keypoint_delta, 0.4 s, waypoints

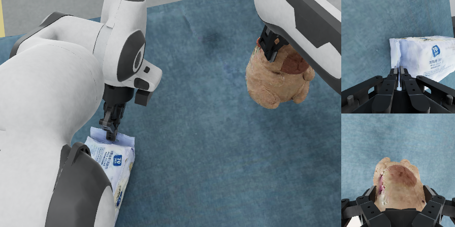R 227 708 394, 0 99 -12, -94 -4 -35, 79. L -134 923 299, -16 83 -53, -23 -56 -80, 3. Camera 1003, 0 94 35, 100 0 0

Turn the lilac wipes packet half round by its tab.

R445470478462498489537502516 L478496499532508504523502499
